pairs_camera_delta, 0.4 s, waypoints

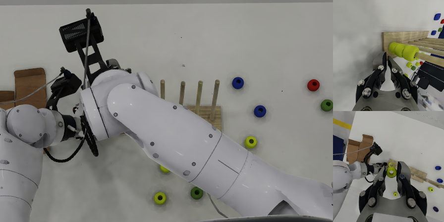R -119 -65 885, -22 -23 95, 93 -36 13, 28. L -147 38 1089, 62 1 78, 77 -22 -60, 0. Camera 1052, 0 -35 -94

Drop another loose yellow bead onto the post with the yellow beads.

R: position x=-6 y=-13 z=+5 rotation rx=+0.0 ry=+0.0 rz=+0.1 grip=-12 | L: position x=-1 y=+0 z=+0 rotation rx=+0.1 ry=-0.3 rz=+0.0
